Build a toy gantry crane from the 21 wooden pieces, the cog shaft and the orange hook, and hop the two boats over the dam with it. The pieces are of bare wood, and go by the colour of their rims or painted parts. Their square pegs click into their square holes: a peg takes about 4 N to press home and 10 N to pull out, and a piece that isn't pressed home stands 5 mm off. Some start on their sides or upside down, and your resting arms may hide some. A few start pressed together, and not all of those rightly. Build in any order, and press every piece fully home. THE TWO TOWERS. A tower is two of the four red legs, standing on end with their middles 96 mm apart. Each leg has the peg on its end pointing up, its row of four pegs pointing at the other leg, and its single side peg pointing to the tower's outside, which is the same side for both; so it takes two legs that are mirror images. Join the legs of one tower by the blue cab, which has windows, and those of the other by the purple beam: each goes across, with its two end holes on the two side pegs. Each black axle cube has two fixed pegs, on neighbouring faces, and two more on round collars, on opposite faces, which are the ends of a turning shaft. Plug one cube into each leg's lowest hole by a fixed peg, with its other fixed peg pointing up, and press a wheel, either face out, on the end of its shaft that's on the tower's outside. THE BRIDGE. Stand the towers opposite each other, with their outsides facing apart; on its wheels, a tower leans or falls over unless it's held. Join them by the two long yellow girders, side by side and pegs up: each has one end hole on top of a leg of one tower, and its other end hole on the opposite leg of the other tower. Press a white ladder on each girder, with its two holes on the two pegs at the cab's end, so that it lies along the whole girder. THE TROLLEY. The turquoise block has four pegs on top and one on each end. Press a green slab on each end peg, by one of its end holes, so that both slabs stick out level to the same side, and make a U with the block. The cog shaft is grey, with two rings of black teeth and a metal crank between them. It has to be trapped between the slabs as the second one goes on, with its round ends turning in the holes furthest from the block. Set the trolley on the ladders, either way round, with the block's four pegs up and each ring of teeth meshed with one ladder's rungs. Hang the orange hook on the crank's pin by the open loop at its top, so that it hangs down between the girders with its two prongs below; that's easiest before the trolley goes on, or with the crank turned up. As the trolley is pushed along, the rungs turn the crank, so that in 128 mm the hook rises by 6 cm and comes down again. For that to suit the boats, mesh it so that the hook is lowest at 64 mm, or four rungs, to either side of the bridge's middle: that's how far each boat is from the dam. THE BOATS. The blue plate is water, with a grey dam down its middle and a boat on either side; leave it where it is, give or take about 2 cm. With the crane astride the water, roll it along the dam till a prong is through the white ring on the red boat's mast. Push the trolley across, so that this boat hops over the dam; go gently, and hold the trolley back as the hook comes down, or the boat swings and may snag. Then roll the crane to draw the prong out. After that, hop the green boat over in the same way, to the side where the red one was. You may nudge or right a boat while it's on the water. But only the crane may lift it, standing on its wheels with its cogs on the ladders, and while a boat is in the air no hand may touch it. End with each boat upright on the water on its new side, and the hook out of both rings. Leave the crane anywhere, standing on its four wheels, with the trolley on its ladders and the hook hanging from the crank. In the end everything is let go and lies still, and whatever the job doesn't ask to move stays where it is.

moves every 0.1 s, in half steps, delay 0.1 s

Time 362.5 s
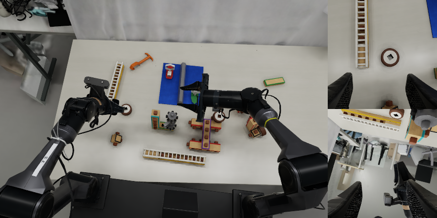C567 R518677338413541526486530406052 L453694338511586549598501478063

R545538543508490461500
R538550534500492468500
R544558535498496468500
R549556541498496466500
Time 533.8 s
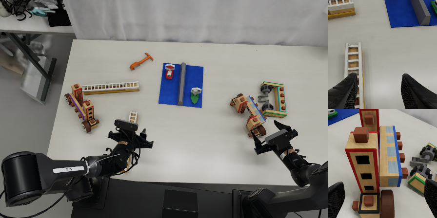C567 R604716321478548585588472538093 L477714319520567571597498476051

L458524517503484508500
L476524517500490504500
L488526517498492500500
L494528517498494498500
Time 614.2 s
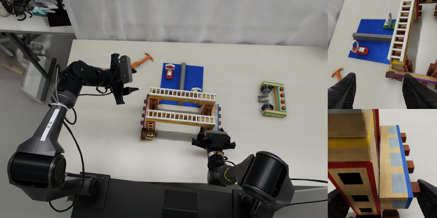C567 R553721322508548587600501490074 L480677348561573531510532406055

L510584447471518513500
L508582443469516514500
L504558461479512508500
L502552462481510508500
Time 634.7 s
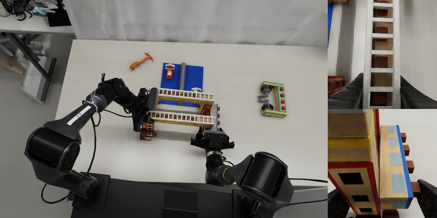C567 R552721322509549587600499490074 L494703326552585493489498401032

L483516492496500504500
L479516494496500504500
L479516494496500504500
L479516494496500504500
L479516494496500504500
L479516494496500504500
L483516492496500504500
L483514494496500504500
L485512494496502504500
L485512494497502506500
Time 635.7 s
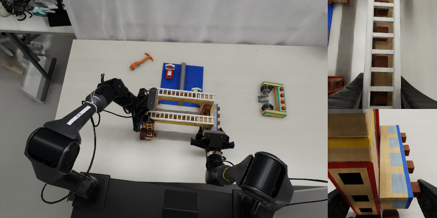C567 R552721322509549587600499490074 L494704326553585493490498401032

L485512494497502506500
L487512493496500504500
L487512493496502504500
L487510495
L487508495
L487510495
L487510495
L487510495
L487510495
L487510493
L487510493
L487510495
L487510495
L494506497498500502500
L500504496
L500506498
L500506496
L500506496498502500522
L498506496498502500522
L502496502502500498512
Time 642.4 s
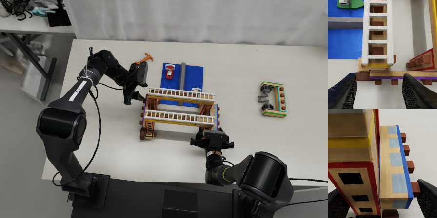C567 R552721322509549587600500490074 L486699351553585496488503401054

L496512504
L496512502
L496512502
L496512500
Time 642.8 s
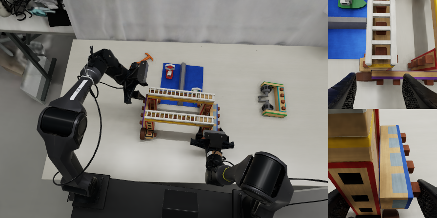C567 R552721322509549587600500490074 L486699351553585496487503401054

L496512500
L496510500
L496506500
L498504500
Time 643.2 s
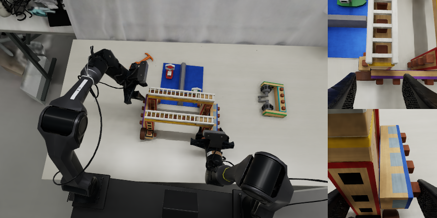C567 R552721322509549587600499490074 L486700351553585495488501401054

hold
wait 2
L518500498
L532500494
L540498495
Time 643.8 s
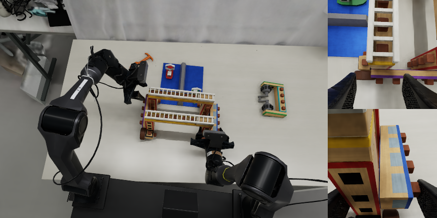C567 R552721322509549587600499490074 L487701351552585494489500401054

L532496498
L529496503504498498500
L527496505
L527496503
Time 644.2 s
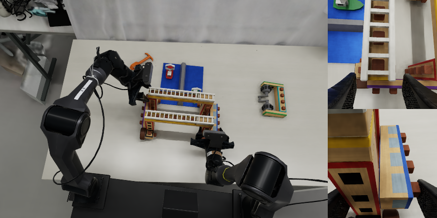C567 R552721322509549587600499490074 L490701350552585493489499401054

L528494501
L523494503
L523494503
L525494505
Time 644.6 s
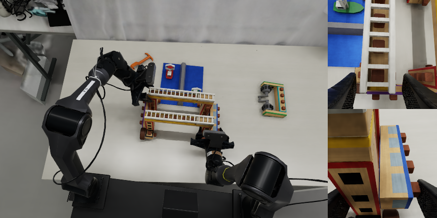C567 R552721322509549587600499490074 L493701349552585494490499401054

L523494503
L521494504
L517494504
L515494506
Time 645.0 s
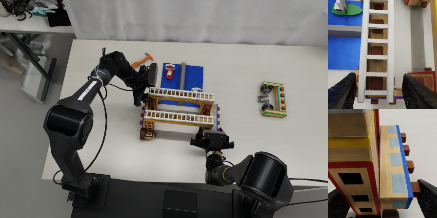C567 R552721322509549587600499490074 L494701349552585493489499401054

L513494507
L513494505504500498460
L511494505504500498460
L511494505504500498461
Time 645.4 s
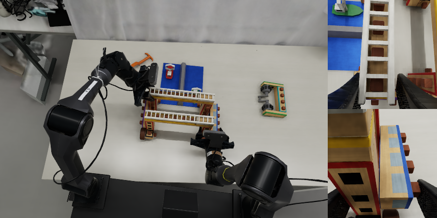C567 R552721322509549587600499490074 L495701350552585494490500401031

L510494503502500498470
L510494501502500498470
L508494501502500498470
L508496499
L508496499
L508496499
L506496499
L506496499
L504496500
L504498500
L504498500
L504498500
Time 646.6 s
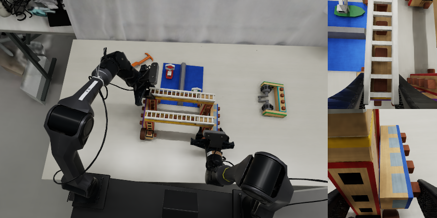C567 R552721322509549587599500490074 L495701350552585495489501401031

L504498500
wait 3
L502500500
L502502500
L498512496496500502490
L495522494494500503490
L495522494494500503490
L493528493493500505490
L493534491491500505490
L491538489489500505490
L491540489489500505490
L489540489489500505490
L485538490489500505490
L489538489489500505490
L493538489489500505490
L491538489489500505490
L489538489489500505490
L489538489489500505490
L489538489489500507490
L488538487489500507490
L488538487489500505490
L489536489489500505490
L488538487489500507490
L488538487489500507490
L488536487489500505490
L489536489489500505490
L489536489489500505490
L489534489489500507490
L488534487489500507490
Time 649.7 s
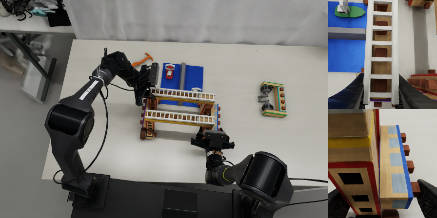C567 R552721322509549587599500489074 L496701350553585495489500401031

L488534487489500507490
L489534489489500507490
L489534489489500507490
L488534487489500507490
L488534487489500507490
L488532487489500507490
L488534487489500507490
L486534487489500507490
R498500500500500498490 L484532488491500507490
R496500500 L483532490491500507490
R494500501500500496490 L481532488489500507490
R494500501 L481532492495500507490
R494500501 L481532496499500506490
R494500503 L481532494495500507490
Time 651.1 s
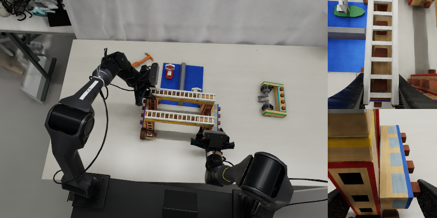C567 R552721322510549587599498489074 L495702350553585495489501401031

R494500503 L483530490489500507490
R494500503 L483530488485500508490
R494500503 L482530486483500508490
R496500502 L481530490489498507490
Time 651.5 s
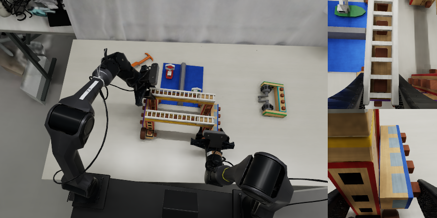C567 R552721322511549587599498489074 L495702350553585495489501401031

R496500500 L481530492493498507490
R496500500 L481530490493498507490
R496500500 L481530488491498507490
L481530488491498507490
R496500500 L481530488491498507490
L481530488491498507490
R496500500 L481530488491498507490
L481530488491498507490
L481530488491498507490
R496500500 L481530488491498507490
R496500500 L481530488491498507490
R496500500 L481530488491498507490
R496500500 L481530488491498507490
R496500500 L481530488491498507490
R500500500 L489514493496500502490
R502500500 L498496498500500500490
hold
L496500498
L496500498500500500524
L496500498500500500524
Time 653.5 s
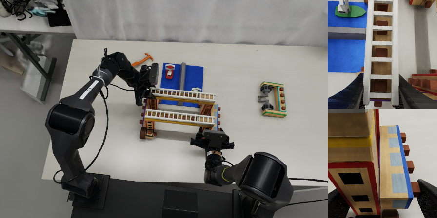C567 R552721322511549587599498489074 L496702351553585495489501401035

L496500496500500500519
L482504500
L478504504
R504500498 L482502504
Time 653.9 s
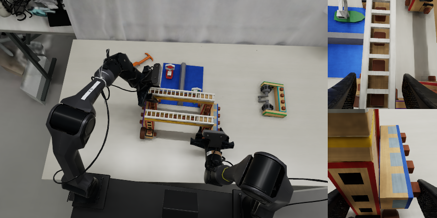C567 R552721322511549587599498489074 L498702350554584494490500401054

R504500498 L485500506
R504500498 L474502505
L468502504
L464502502
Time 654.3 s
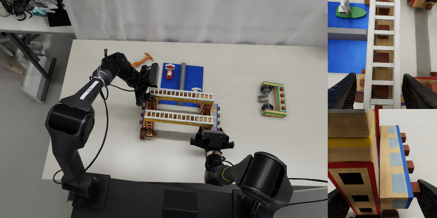C567 R552721322510549587599498490074 L495702351554584496490501400054

L466500500
L471500497
L481498494
L485500494
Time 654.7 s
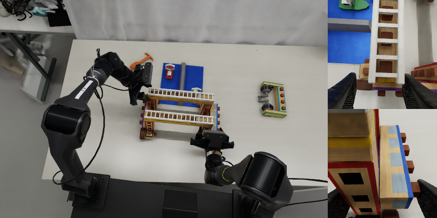C567 R552721322510548587599498490074 L490703352553584497491502400054

L485500494
L483500496
L483498496
L481498494
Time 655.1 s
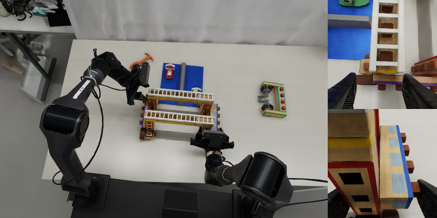C567 R552721322510548587599498490074 L487703352554584497491502400054

L487498493
L493498493
L499498492
L499500492
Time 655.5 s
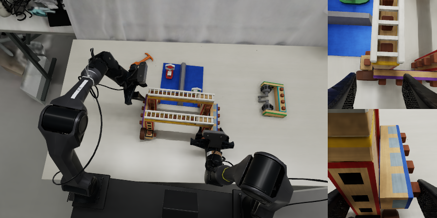C567 R552721322510548587599498490074 L486703352554584497491502400054

L499500492
L499498494
hold
hold
hold
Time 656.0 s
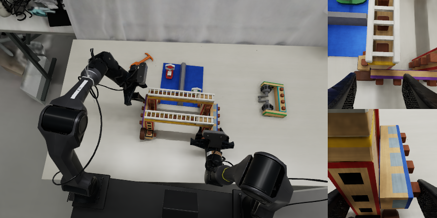C567 R552721322510548587599498490074 L485703351553584495490501401054

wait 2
R500498502
R498494502500500502490
R500494500500500502521
R500496500500500502521
R500496502502502502517
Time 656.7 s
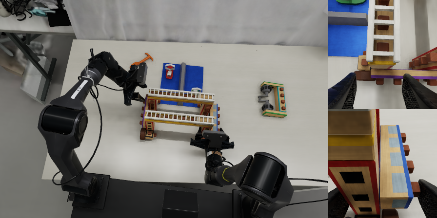C567 R552722322510549587600496491084 L485703351553584495490501401054

R501492506503506508500
R501492506503506510500
R501492506503508512500
R501492506503506510500
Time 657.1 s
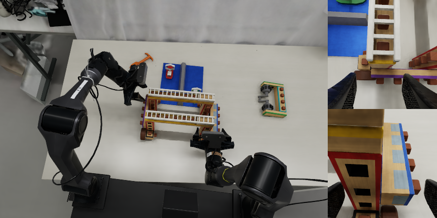C567 R552722321509549586600494493094 L485703351553584495490501401054

R501492506503506508500
R500494504503504506500
R500496504
R500496504
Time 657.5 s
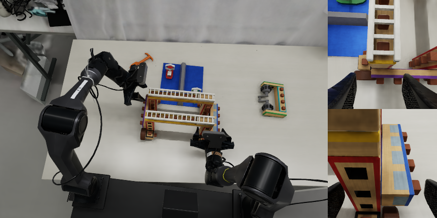C567 R552721321509549587600497491094 L485703351553584495490501401054

R500496504
hold
hold
hold
R498490482 L491510527500488502481
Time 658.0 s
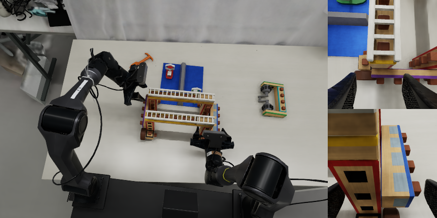C567 R551721322509549587600498491094 L485703351553584495490501401054

R496480464 L482518556498474504481
R496480462 L482520556498474504491
R493476460500498502500 L477530565499468506500
R485470459501496508500 L474534573499464506500
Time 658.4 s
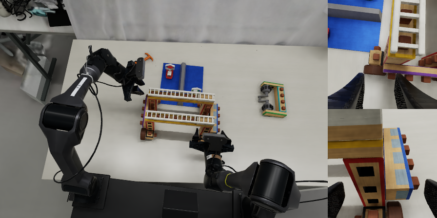C567 R550718318509548587599501489094 L483703358552585500499501400036

R488474467503496508500 L479530565499470506500
R479468476504494516460 L478532569499468506500
R468458484507492525460 L474534575499466506500
R473464489505492524464 L479530563498470504500
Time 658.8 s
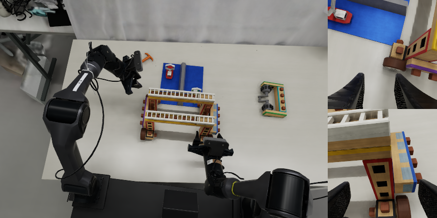C567 R546711314503546589599510491070 L480707368549587508515501401036

R469462489505492528483 L475532567500466504500
R463454490508490531494 L474532573500464504500
R465462490505490526500 L479528565500470504500
R463456490505490528500 L476530569498468504500
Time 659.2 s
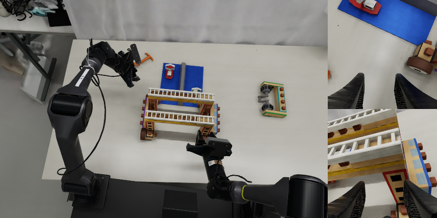C567 R541703312492542590595530494044 L476711380544588517534501406036

R460448488506488532500 L474532573499464506500
R462458488505490528500 L477530563498470504500
R462454486505488530500 L475532565500468504500
R462446484506488534500 L474532573500466504500
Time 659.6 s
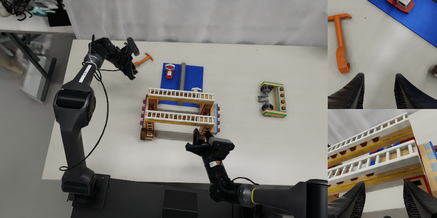C567 R537696311483537591589545498044 L472714389538590522548501412036

R468452486505488528500 L477528563500470504500
R468446484506488532500 L481538565500470504500
R468438482506486536500 L484548568500470504500
R472450485503488528500 L488542552500476502500
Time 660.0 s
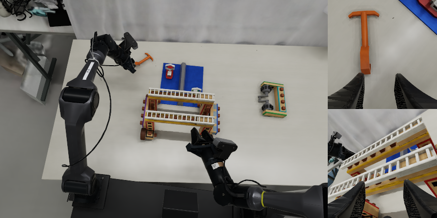C567 R533686309473530592579562503044 L469719400531591528562503421036

R474444483503488530500 L495530527500486502500
R473436477504486534500 L499516512500494500500
R473424473505482542500 L501508510
R475420471505482544500 L503508510
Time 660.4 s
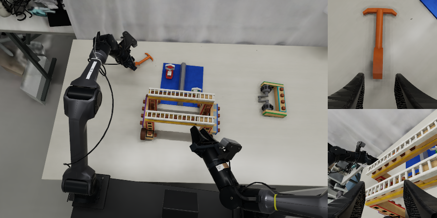C567 R531677307465522591566574507044 L468721403529591529566503425036

R480418470503482544500 L503510506
R484418468503480544500 L502510504
R492418467503480544500 L502504504
R494418466503480544500
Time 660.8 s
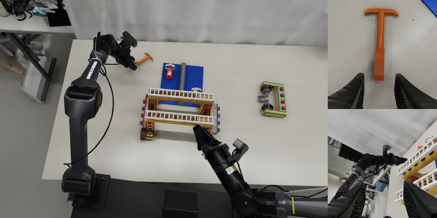C567 R530663304455510589543589512044 L468722404529591529566503425036

R498418466501480544500
R502420468501480544500
R508422467503480544500
R510422467503478542500
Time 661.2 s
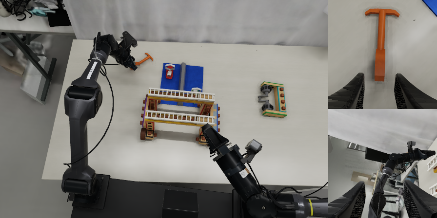C567 R533650300448496585517598515044 L468723404529591529566503425036

R505416473514482531500
R498410480523486522500
R490432485521490512500
R479442494530494497500
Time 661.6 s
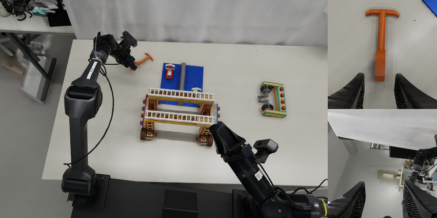C567 R536634297445478581494597523044 L468723404529591530566503425036

R472444501537500486500
R462448506541502475500
R453456509541504469500
R449472516538504463500
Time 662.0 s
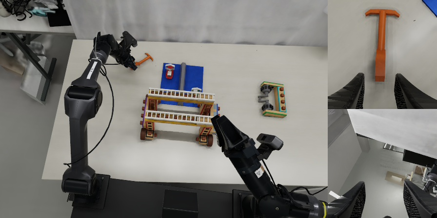C567 R534625299446466577503591542044 L468723404529591530567503425036

R448482522536504462500
R451494530531506458500
R452502534529506454500
R458512541525508453500
